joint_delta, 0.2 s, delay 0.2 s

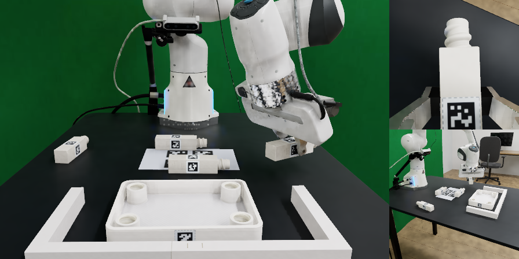R joints 9 19 12 -144 53 154 82, 386 181 64, -15 39 -91, 92 39 1, 30. Camera 1016 -68 279, -96 8 -28, 8 100 1

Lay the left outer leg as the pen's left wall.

R483407445421281402382470
